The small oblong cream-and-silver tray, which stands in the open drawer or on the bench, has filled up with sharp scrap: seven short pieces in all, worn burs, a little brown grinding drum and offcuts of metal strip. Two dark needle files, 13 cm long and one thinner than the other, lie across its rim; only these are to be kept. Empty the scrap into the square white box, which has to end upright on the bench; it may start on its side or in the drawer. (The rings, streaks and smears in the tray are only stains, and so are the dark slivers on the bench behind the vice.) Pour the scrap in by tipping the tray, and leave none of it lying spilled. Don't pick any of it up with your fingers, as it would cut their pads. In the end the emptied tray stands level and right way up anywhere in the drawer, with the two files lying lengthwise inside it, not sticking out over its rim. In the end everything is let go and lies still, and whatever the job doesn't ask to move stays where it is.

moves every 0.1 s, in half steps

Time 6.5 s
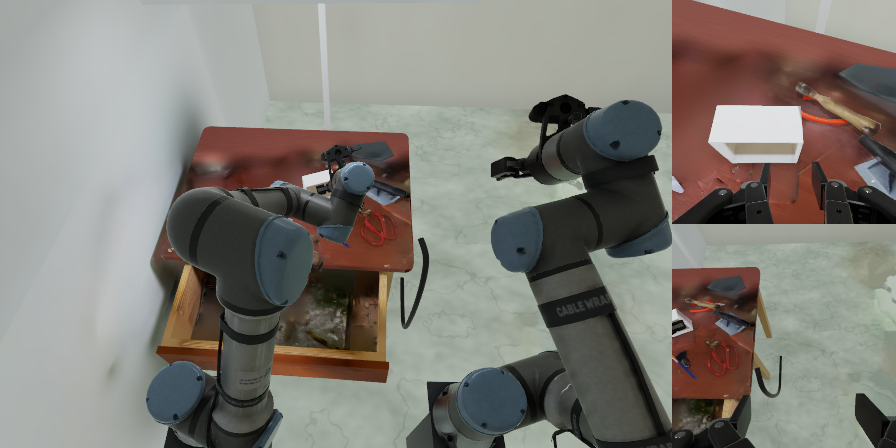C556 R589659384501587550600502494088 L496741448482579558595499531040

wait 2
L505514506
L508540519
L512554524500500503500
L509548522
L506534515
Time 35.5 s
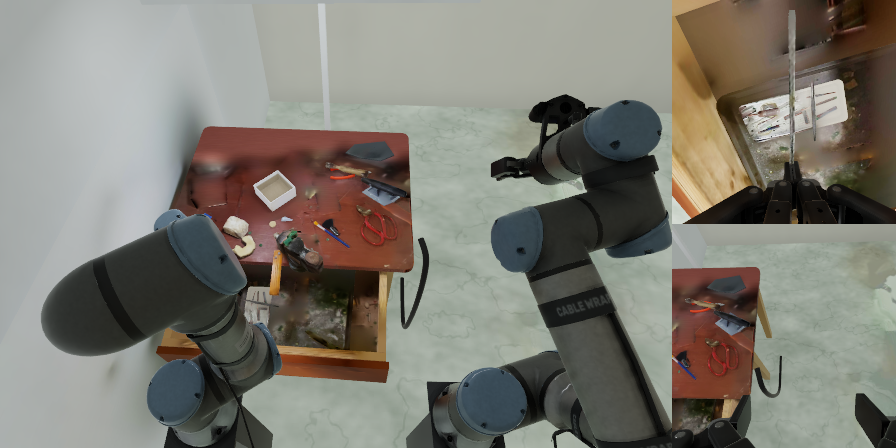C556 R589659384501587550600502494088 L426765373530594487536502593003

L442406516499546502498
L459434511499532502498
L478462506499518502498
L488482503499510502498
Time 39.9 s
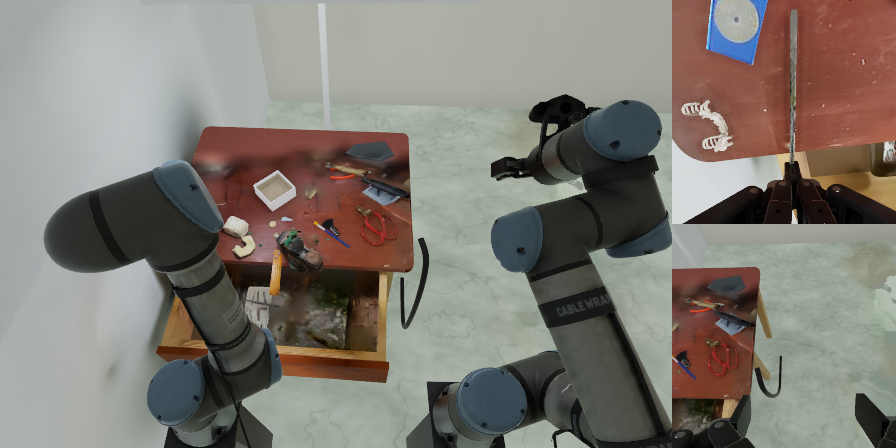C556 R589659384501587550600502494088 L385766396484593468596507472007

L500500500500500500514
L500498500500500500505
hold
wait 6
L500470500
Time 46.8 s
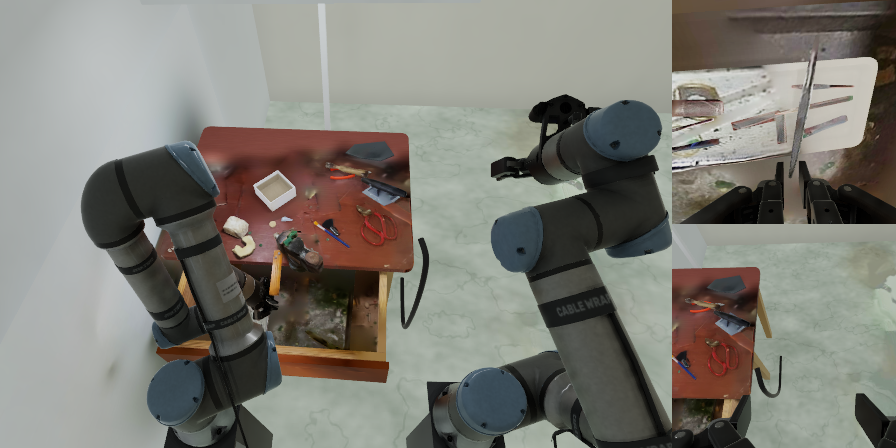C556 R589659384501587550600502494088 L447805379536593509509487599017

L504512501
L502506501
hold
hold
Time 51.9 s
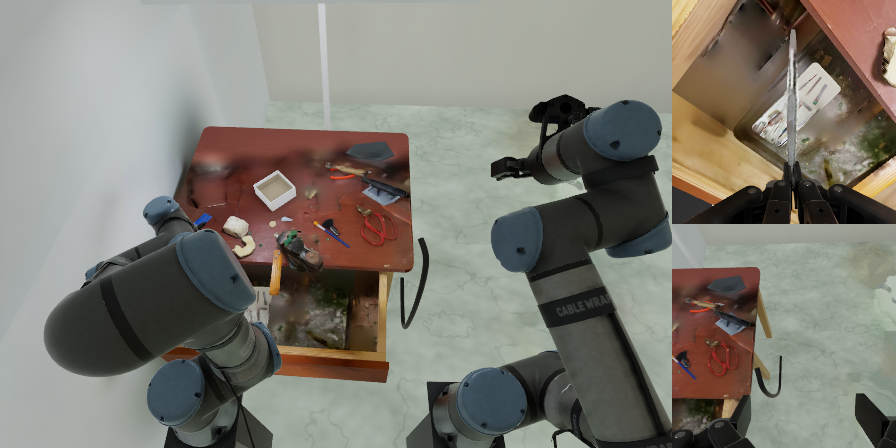C556 R589659384501587550600502494088 L420759373527595482578490562005

L408514568504588508496
L400518577501596508496
L396522584498602506496
L396526587495602506496
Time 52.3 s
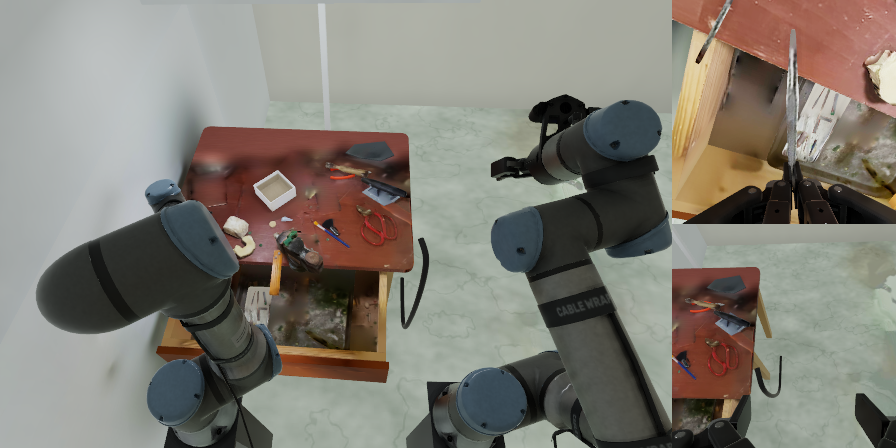C556 R589659384501587550600502494088 L408760381515596475596492528005

L400530587494600505496
L410530585492594504496
L420530578490582503496
L435526566492568501496
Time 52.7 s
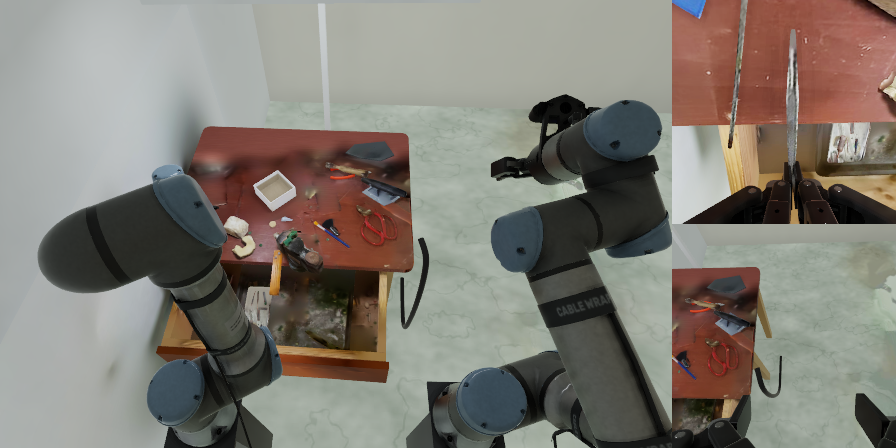C556 R589659384501587550600502494088 L398763390503595469600495494005

L452522549493550500496
L470514532496534499496
L484510521497520500496
L493506512497510500496
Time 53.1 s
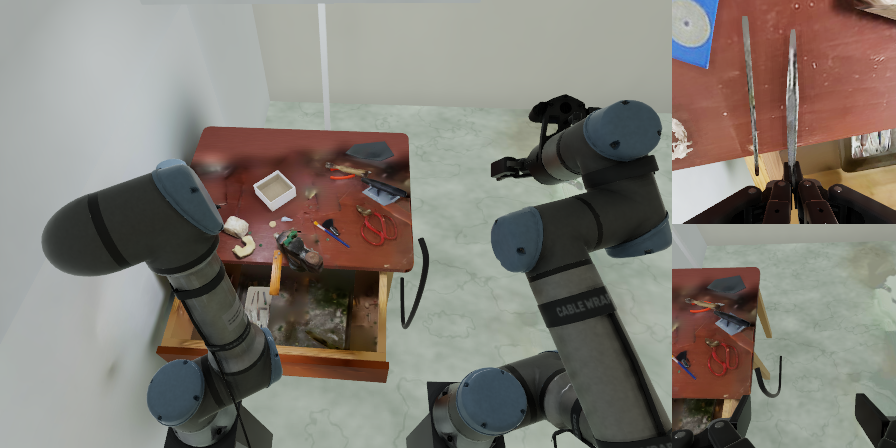C556 R589659384501587550600502494088 L393766395497594467596494473005

L497504508
L499502504
hold
hold
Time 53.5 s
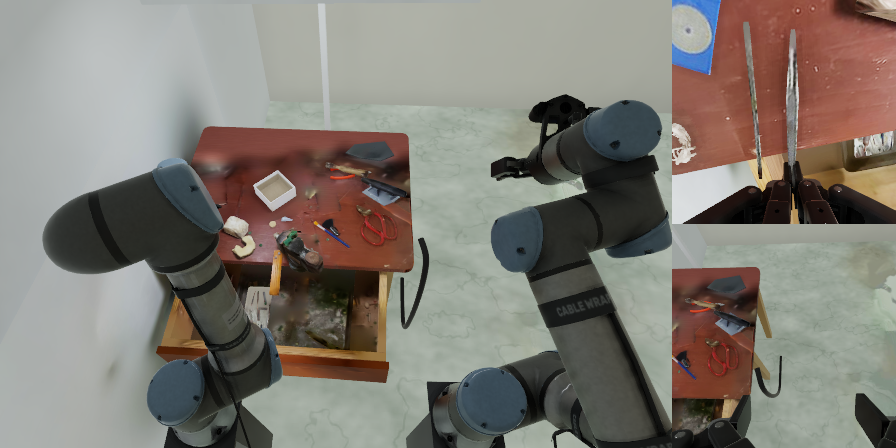C556 R589659384501587550600502494088 L392766396496594466596494472005

hold
hold
L502502501500500500514
L500502500500500500512
L500502500500500500512
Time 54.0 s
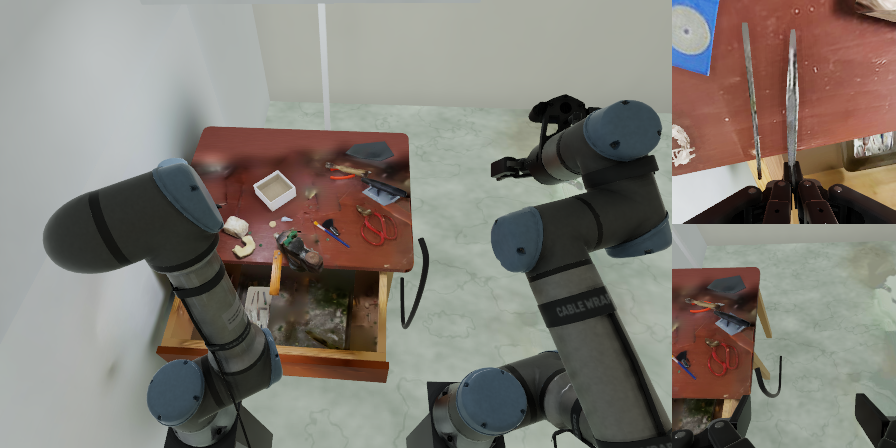C556 R589659384501587550600502494088 L392766396496594466596494472009

L500500500500500500512
hold
hold
hold
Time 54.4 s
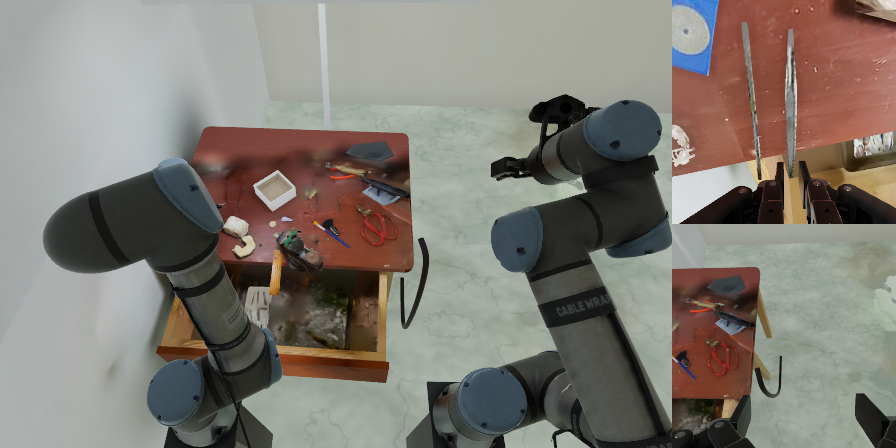C556 R589659384501587550600502494088 L392766396496594466596494472016

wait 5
L500470500
L500440500
L500442500
L500452500
L500470500
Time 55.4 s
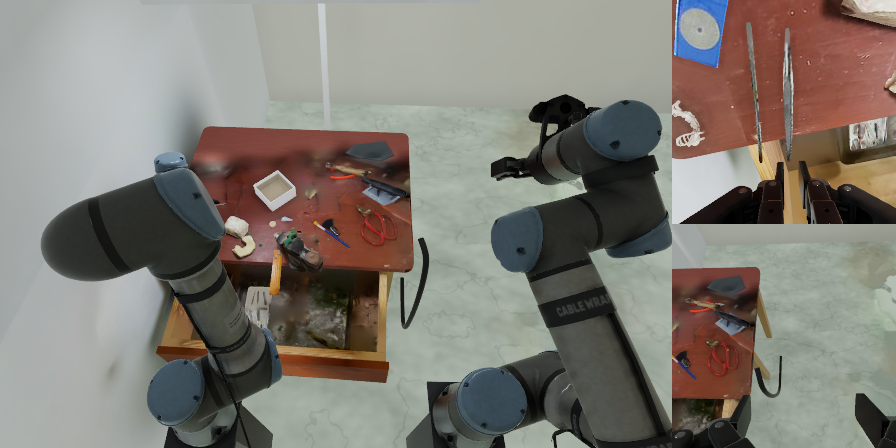C556 R589659384501587550600502494088 L392760396496594466596494472016

L500484500
L499492502
hold
hold
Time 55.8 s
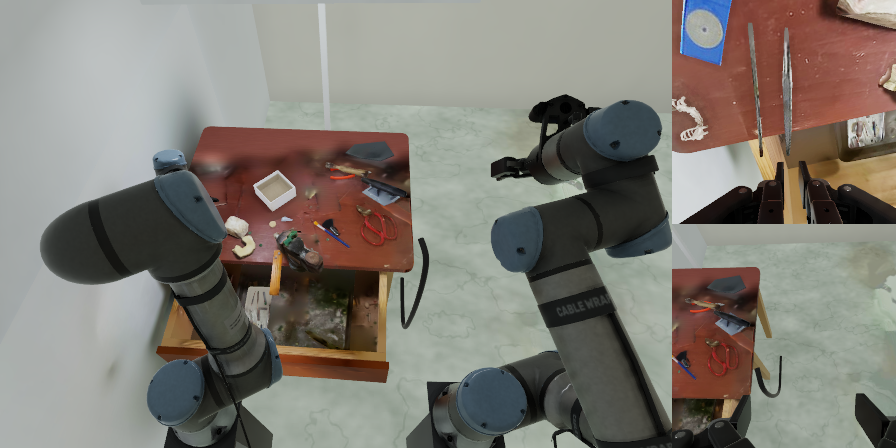C556 R589659384501587550600502494088 L392758396496594466596494472016

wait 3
L500504500501502498500
L501504498501506498500
L504506498501512496500
L508508493502520494500
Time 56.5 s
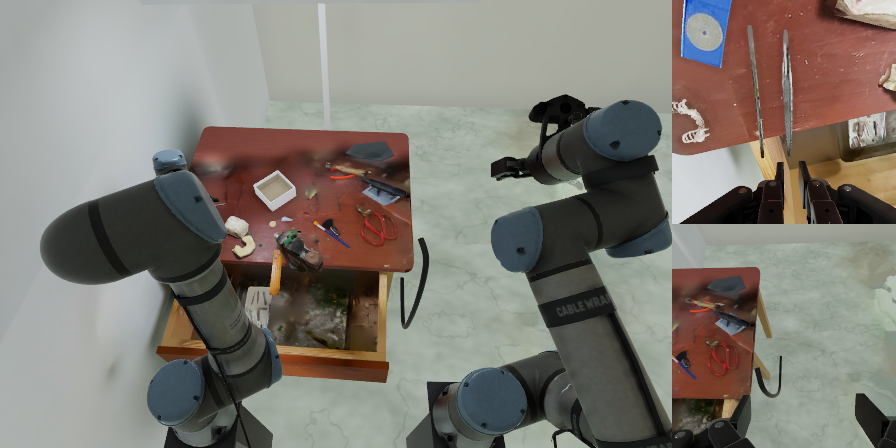C556 R589659384501587550600502494088 L392758396496594466595494470016

L510510493502528491500
L512512491503536490500
L516512489503544487500
L517514488504552485500
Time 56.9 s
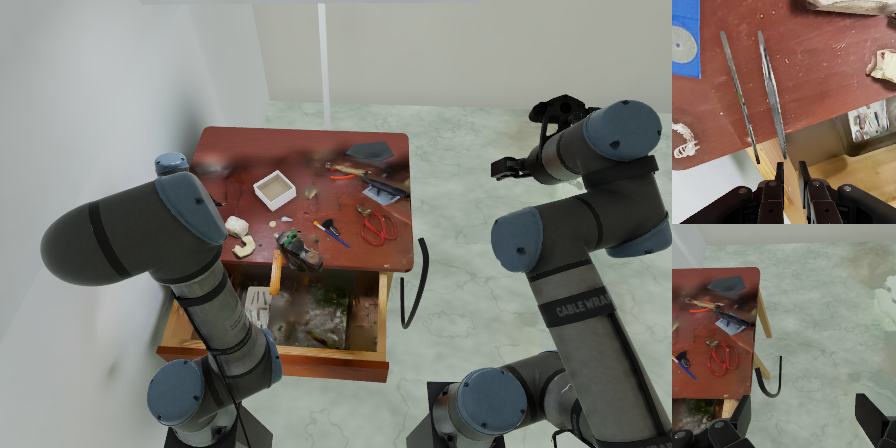C556 R589659384501587550600502494088 L393760395495595468590490457016

L518516486503558482500
L521518486505566481500
L522518484505572481500
L523520483505578481500
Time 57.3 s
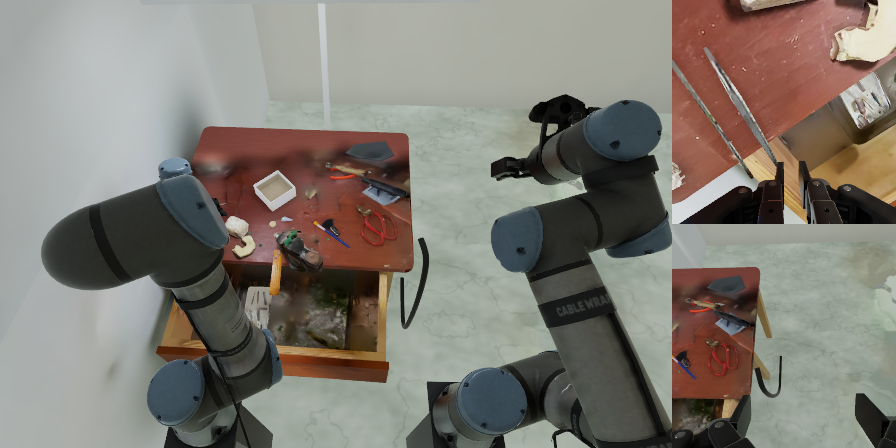C556 R589659384501587550600502494088 L395762394494596471574485435016

L525520481505582481500
L526520479505586481500
L527520478505588481500
L528520476505590481500
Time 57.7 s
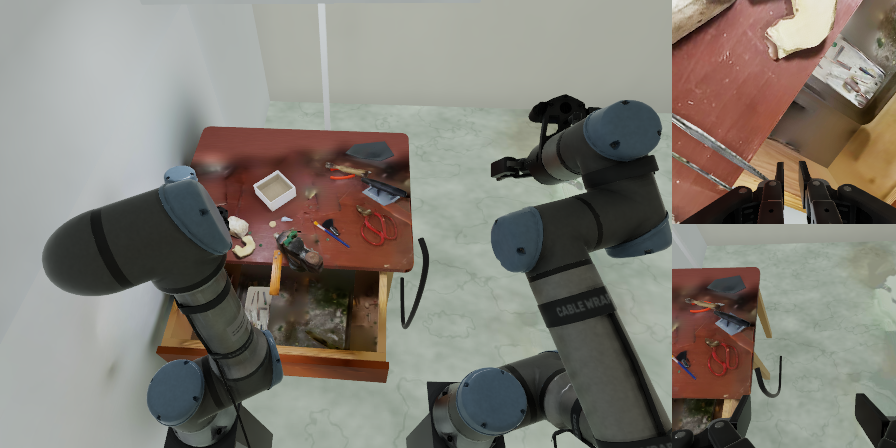C556 R589659384501587550600502494088 L398764392492597475546482413016

L528520476503592482500
L528518473503594482500
L528518473502596484500
L528518473502596484500
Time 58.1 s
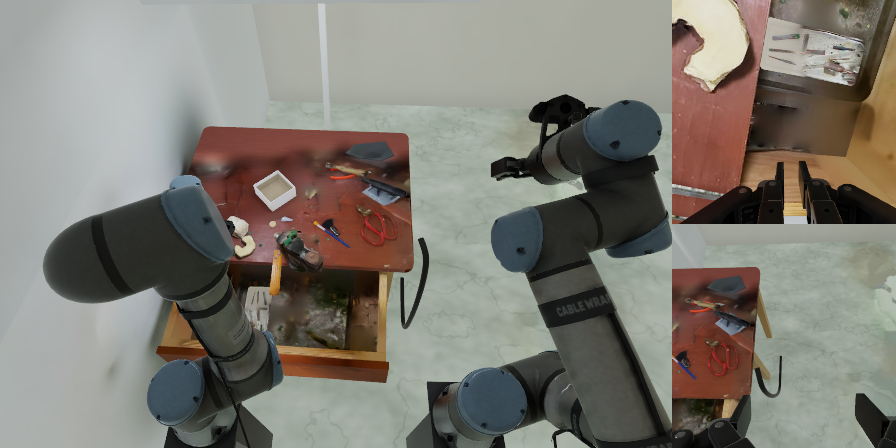C556 R589659384501587550600502494088 L401766389491598480513481403016

L528518473501594486500
L527516475501592488500
L525516474501590488500
L525514474500586490500
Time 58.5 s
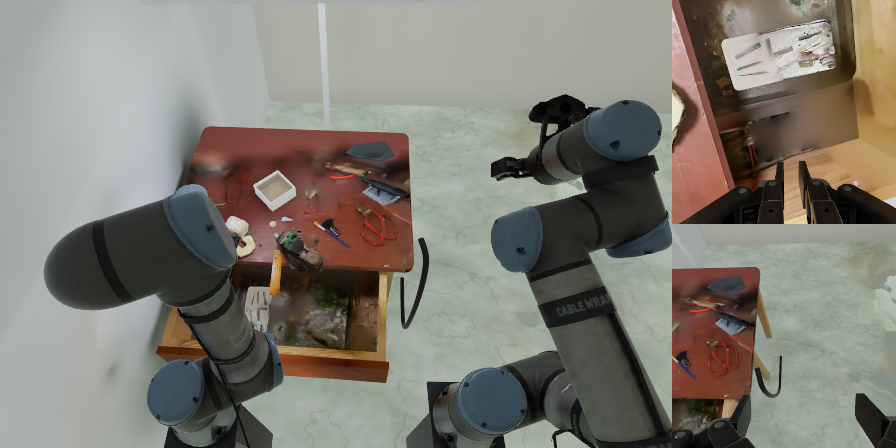C556 R589659384501587550600502494088 L404768386490598484474482405016

L524512475502582491500
L523512477500578493500
L521510479500572493500
L519510479499566494500
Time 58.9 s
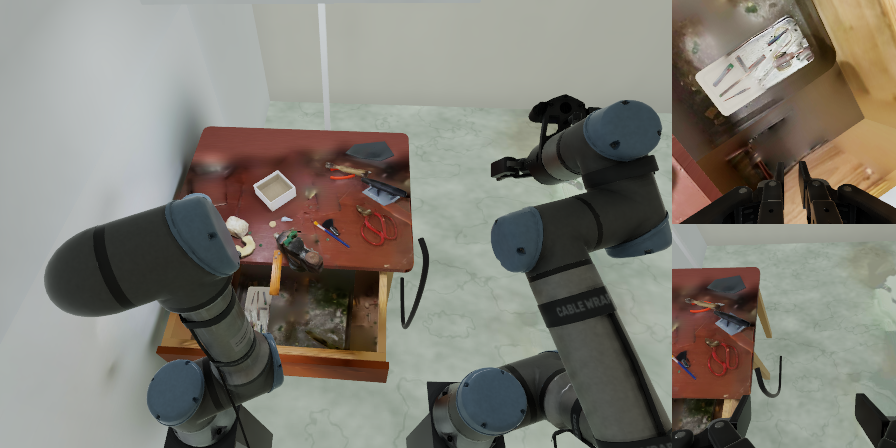C556 R589659384501587550600502494088 L407769383488599489440484421016

L517508481501560496500
L516506482500552497500
L514506485500544497500
L511504489500534497500
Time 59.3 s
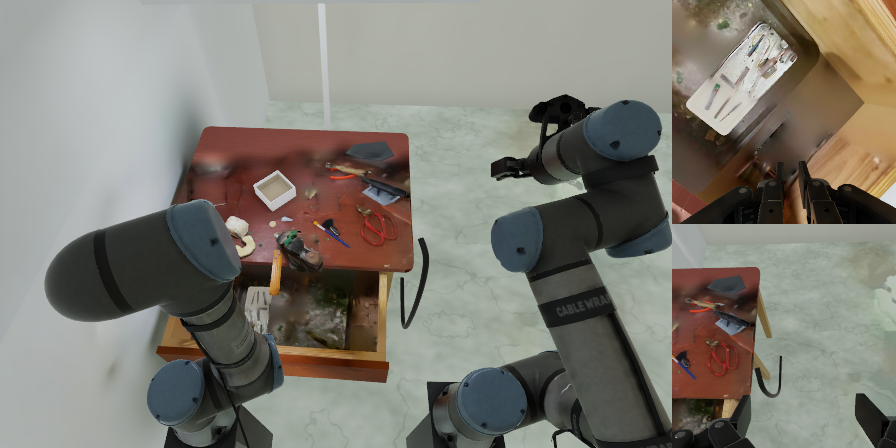C556 R589659384501587550600502494088 L408770381487599492424485437016

L509504492500524497500
L506502492500516500500
L504502495500510500500
L504502495
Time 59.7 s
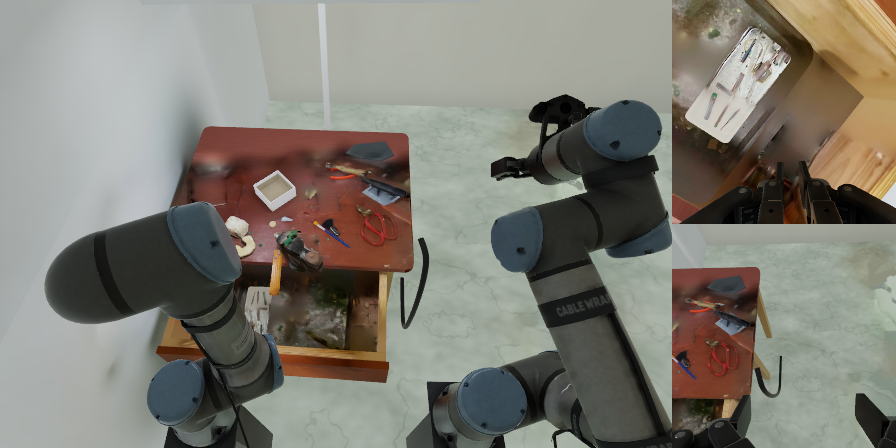C556 R589659384501587550600502494088 L409770381487599493419485443016

hold
hold
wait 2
L504508498500504497500
L512530501498518496500
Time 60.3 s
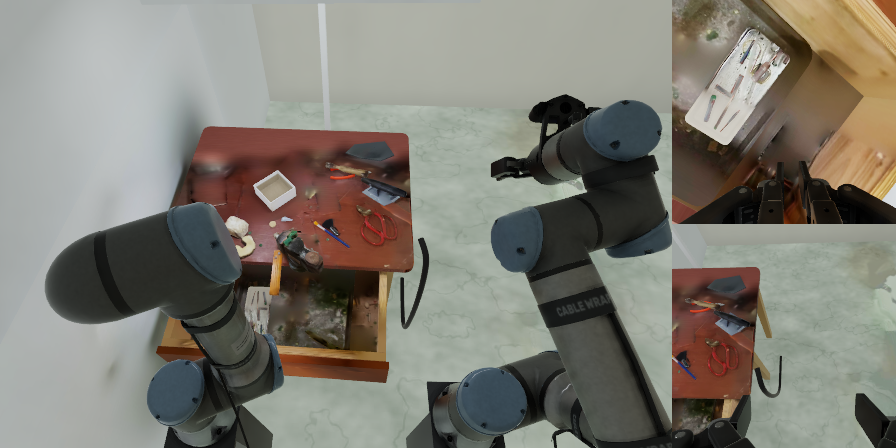C556 R589659384501587550600502494088 L409771380487599493418485444016

L526562502499536492500
L541594499497558488500
L556618493497576485500
L567630485498586483500
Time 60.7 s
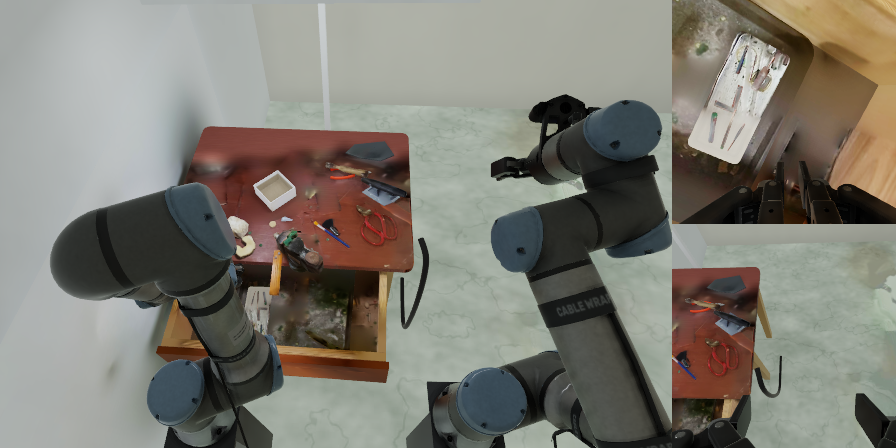C556 R589659384501587550600502494088 L414780380490599494408489463016

L571628476498588483500
L566614473499580484500
L553588473500564487500
L536558480500544490500
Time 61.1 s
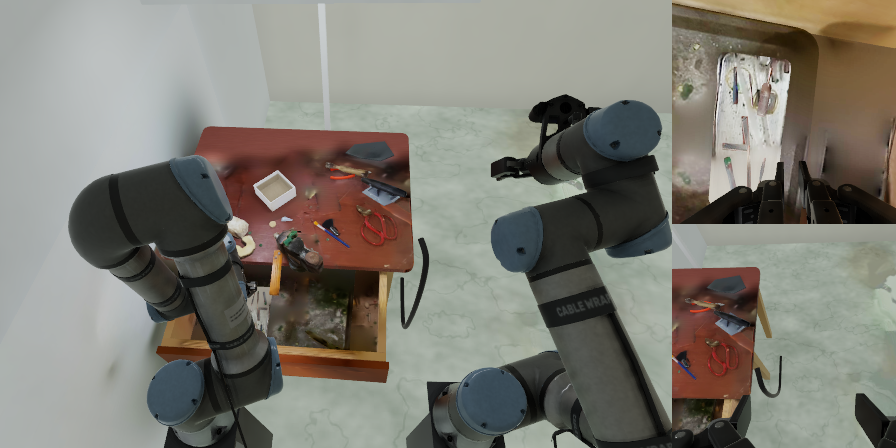C556 R589659384501587550600502494088 L421794378495600496400495495016

L523534487499526494500
L512518491500514497500
L505510496500506500500
L504506498
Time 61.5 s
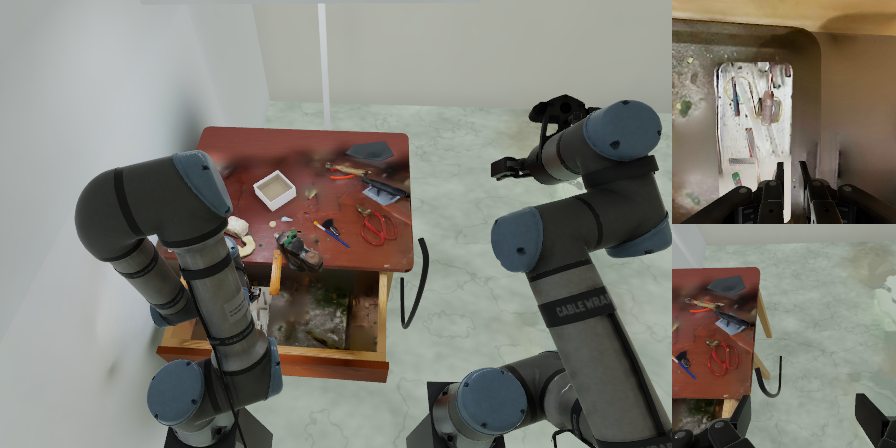C556 R589659384501587550600502494088 L423797377496600497400496504016

hold
hold
hold
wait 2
L498518499
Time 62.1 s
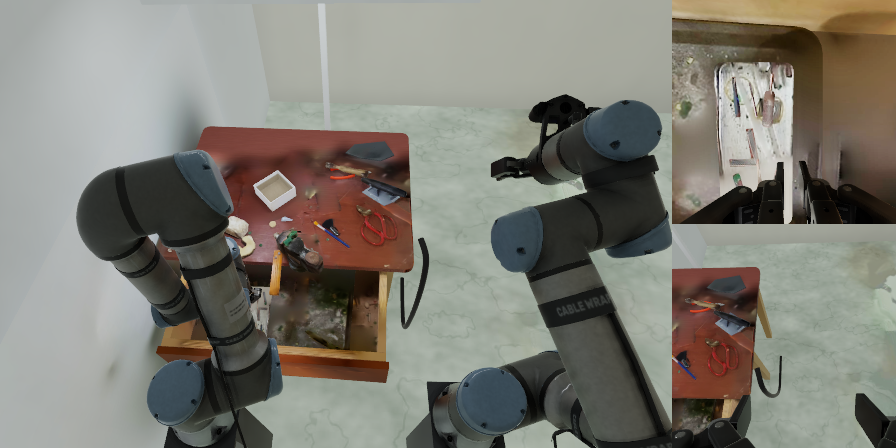C556 R589659384501587550600502494088 L423797377496600497400496504016

L497552498
L497568498
L497560498
L497544500
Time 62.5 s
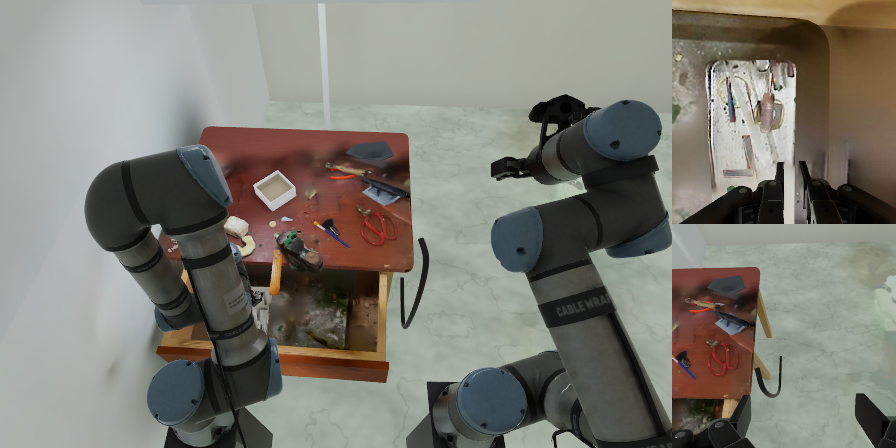C556 R589659384501587550600502494088 L423804376496600497400496504016

L497526500
L497512500
L499506502
hold
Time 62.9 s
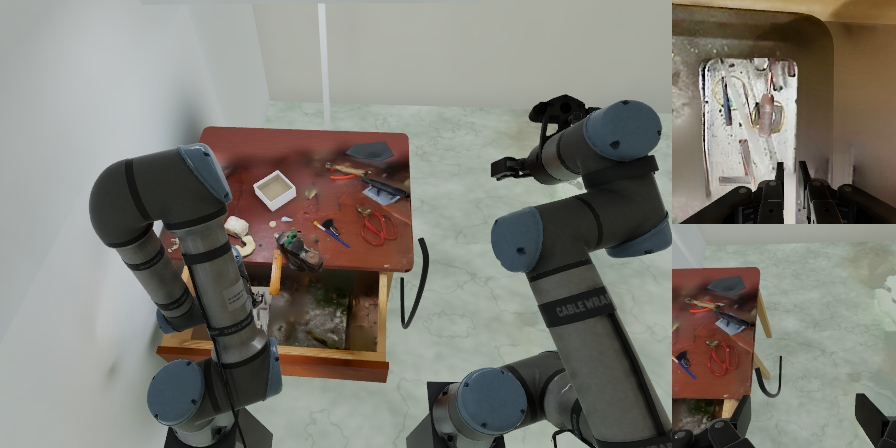C556 R589659384501587550600502494088 L423806376496600497400496504016

hold
hold
hold
L499500502501500498484
L499500502501500498484
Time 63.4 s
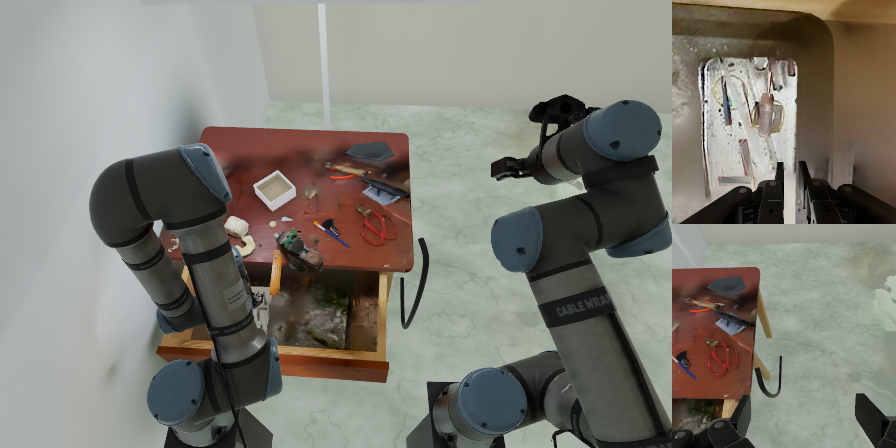C556 R589659384501587550600502494088 L423806376496600497400496504016

L499500502501500498484
hold
L500500500498500499495
L500500497498500499495
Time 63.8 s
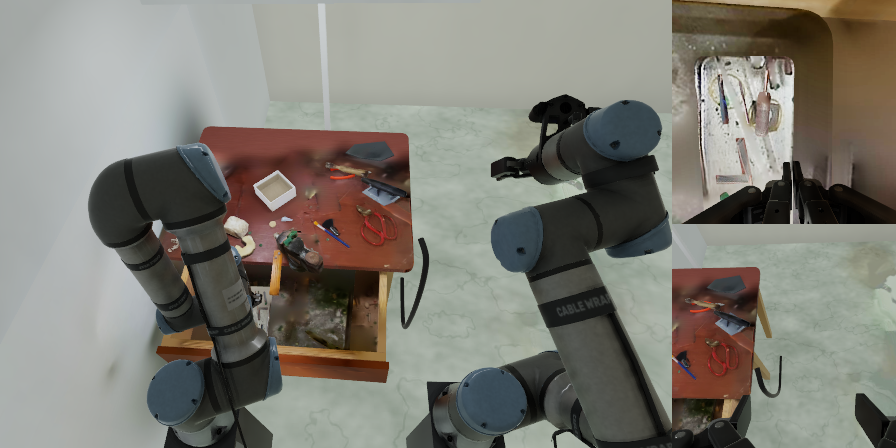C556 R589659384501587550600502494088 L423806376496600497400497504005

L500500497498500499495
hold
hold
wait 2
L501468498
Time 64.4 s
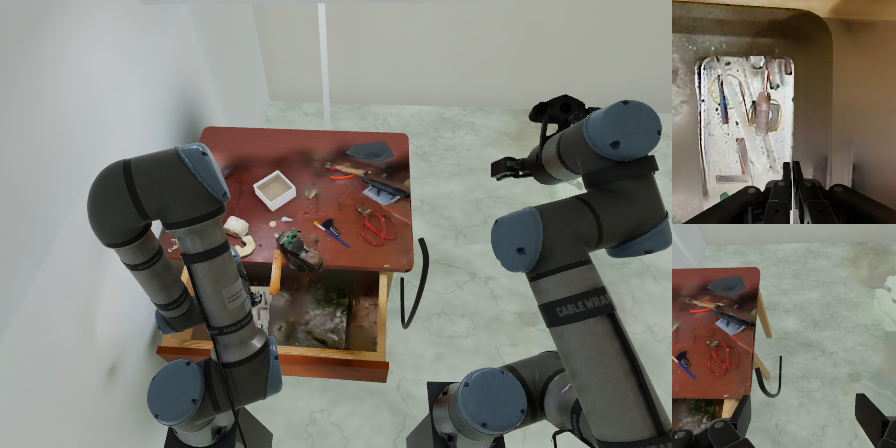C556 R589659384501587550600502494088 L423806376497600497400497504005

L501438498
L498394493
L494358485
L491332478
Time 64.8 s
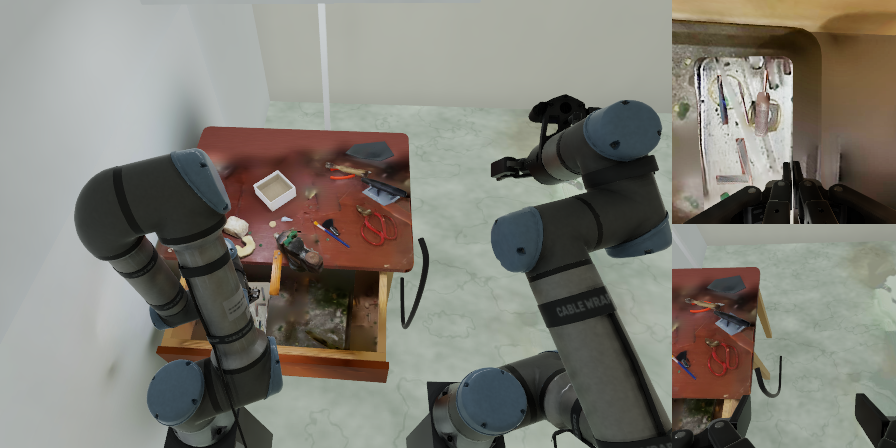C556 R589659384501587550600502494088 L423796376497600497400497504005

L489318471
L492358474
L493354472499498502495
L492350471
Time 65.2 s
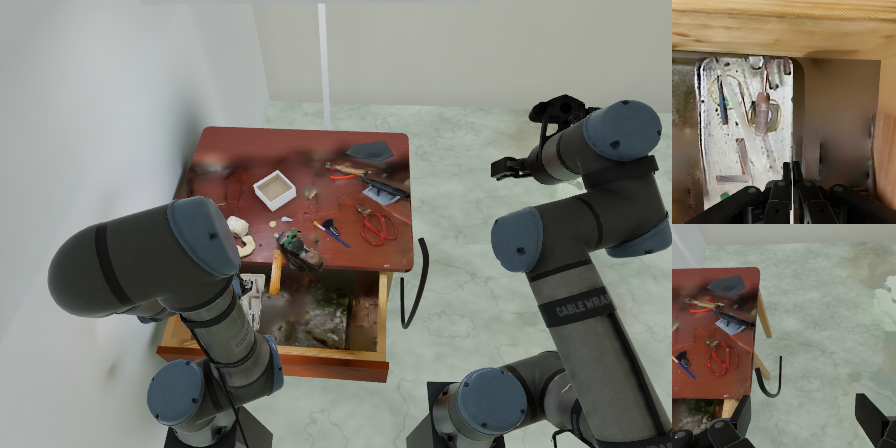C556 R589659384501587550600502494088 L422777373497600497400497504005

L491334473
L489318471
L493356477
L495400481
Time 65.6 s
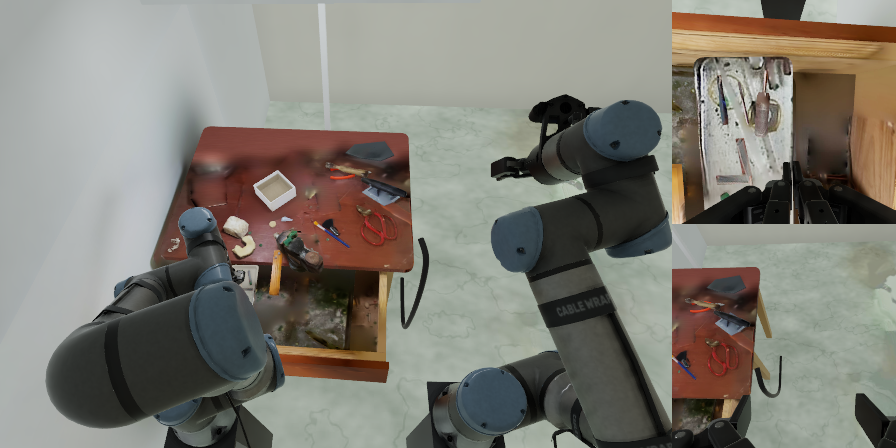C556 R589659384501587550600502494088 L420757370497600496400497503005

L497442488
L498470493
L500484497
L498492499
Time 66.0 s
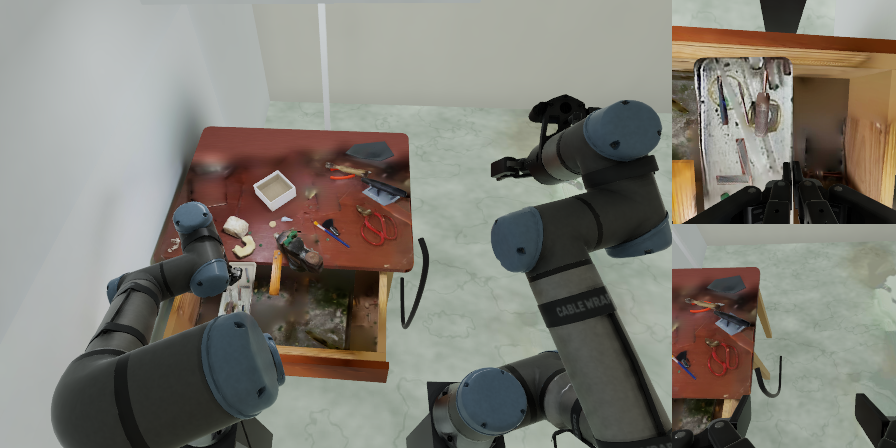C556 R589659384501587550600502494088 L420753369497600496400497503005

L500494500
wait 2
L499496504502496501495
L494490521502490501495
L489480544503482500496
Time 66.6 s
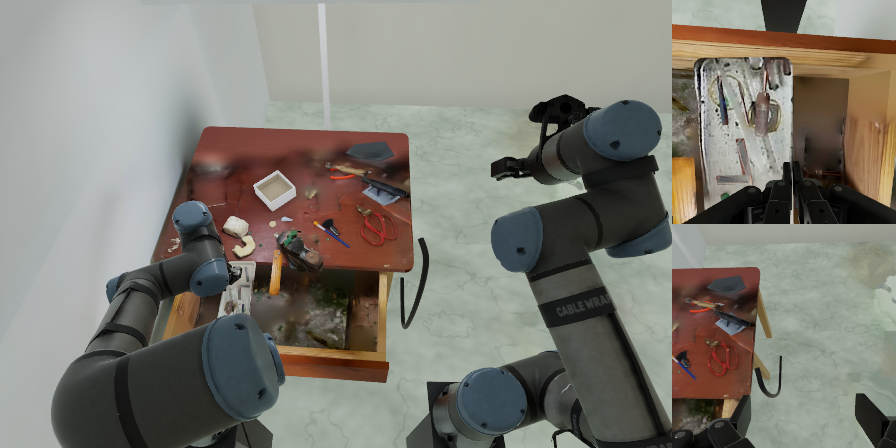C556 R589659384501587550600502494088 L420752370497600496400497501005

L483470575503470500496
L479462607503458500496
L475456637504448498496
L473454663502438497496
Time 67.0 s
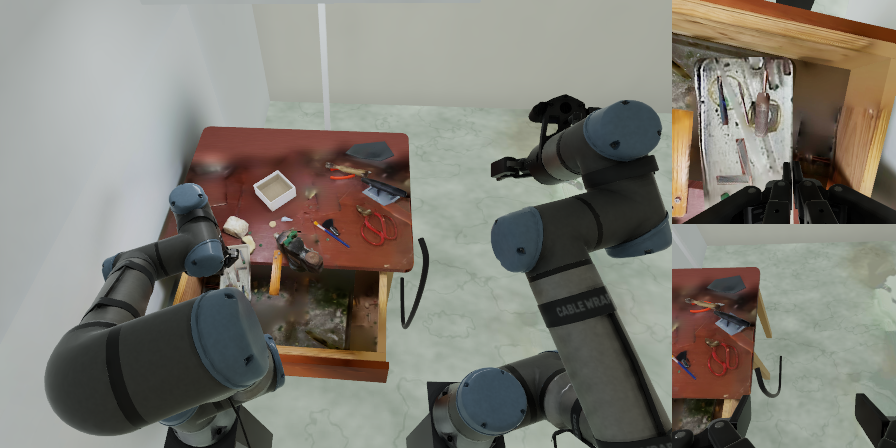C556 R589659384501587550600502494088 L417747382497600497401497486005

L472456688502430497496
L473462706502422497496
L475472720502418497496
L479484725502416497496
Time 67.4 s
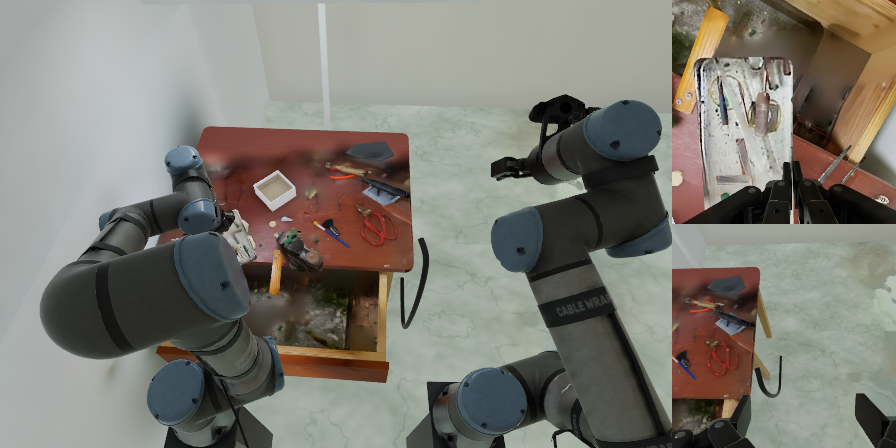C556 R589659384501587550600502494088 L414743405499600498410499456005

L483496726502416497496
L488508723501416496496
L494518712501420496496
L498526697501424496496
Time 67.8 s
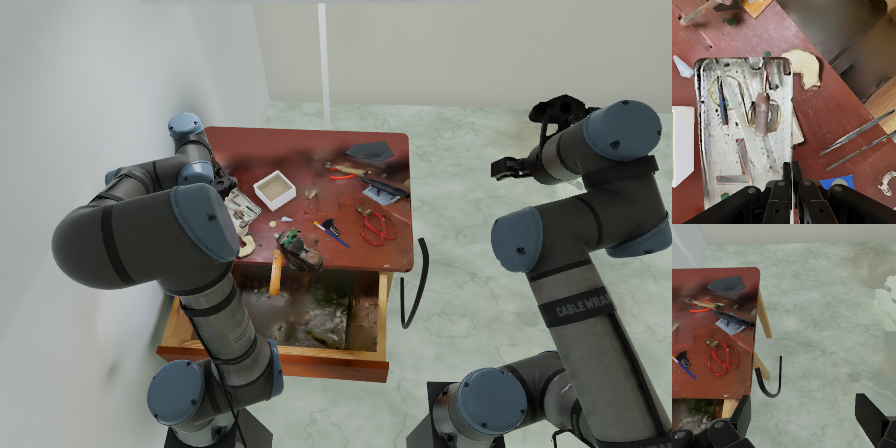C556 R589659384501587550600502494088 L412743432501600499431500428005

L502532675501432496496
L506532650501442496496
L506530620500452497496
L506524588500466497496
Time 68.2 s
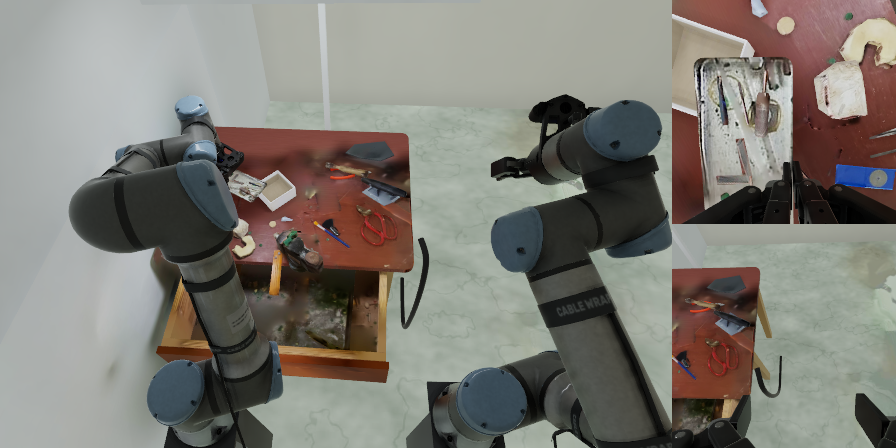C556 R589659384501587550600502494088 L412746450503600500449502414005

L506516555500478497496
L504510531498488499496
L503506515498494499496
L502504507
